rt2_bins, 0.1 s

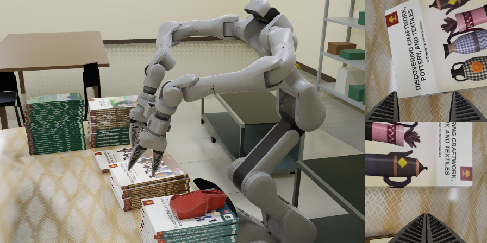R 585 -17 147, 34 10 -93, 94 4 35, 0. L 619 245 159, 30 -21 -93, -93 15 -33, 83. Camera 977 1686 893, -32 -88 -34, -94 34 0

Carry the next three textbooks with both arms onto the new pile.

0 128 132 128 128 128 128 255 128 133 128 128 129 129 74
